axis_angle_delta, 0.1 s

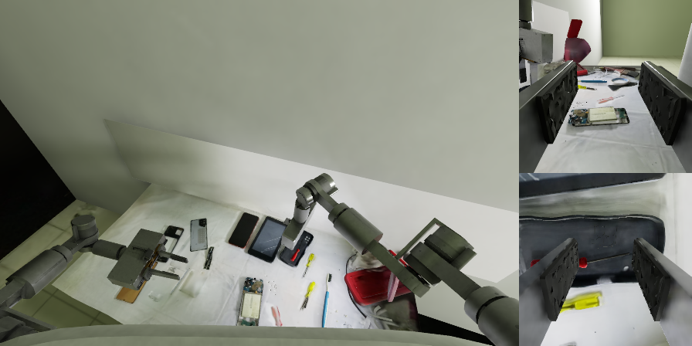R 587 -143 64, 20 -5 -98, 82 -53 19, 39. L 392 234 198, -23 -97 -1, -97 23 -1, 44. Base. Camera 59 -2 904, 73 1 -69, 2 -100 1

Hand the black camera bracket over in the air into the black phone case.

right position: -1.4 0.0 3.2; rotation: 0.23 -0.96 -0.17 0.4; gripper: 3.8
left position: 0.0 0.0 0.0; rotation: -0.03 0.31 -0.95 0.1; gripper: 4.4
base: 0.0 0.0 0.0
